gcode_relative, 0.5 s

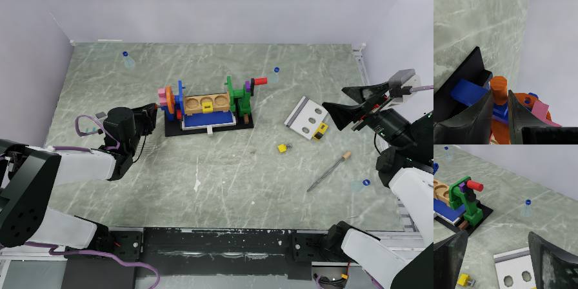R 338 -292 232, 78 63 0, 63 -78 0, 68. L 395 207 83, 90 3 -43, 43 5 90, 16. Camera 1 -1 720, 39 1 -92, 1 -100 0

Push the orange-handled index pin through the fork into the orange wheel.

T1 G91 G1 X0.0 Y0.0 Z0.0 A0.0 B0.0 C0.0 S69.1
T2 G91 G1 X0.3 Y-4.6 Z-0.2 A0.1 B0.1 C-0.2 S0.0
